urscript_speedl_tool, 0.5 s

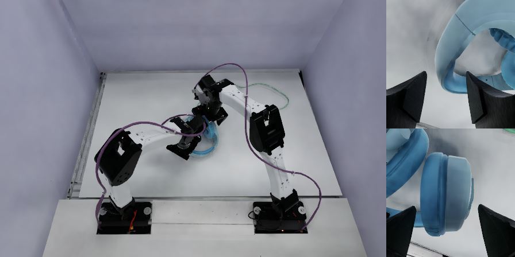R 77 891 543, -22 98 4, 83 16 54, 87. L -18 902 423, -8 96 28, 50 -20 84, 54. Camera 952, 0 86 51, 100 0 0

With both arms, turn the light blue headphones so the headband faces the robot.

speedl(in_tool([-0.025, 0.008, -0.134, 0.01, -0.01, -0.01]), a=5) # right
rq_move(28) # right
speedl(in_tool([0.036, -0.018, -0.136, 0.00, 0.00, 0.00]), a=5) # left
rq_move(107) # left
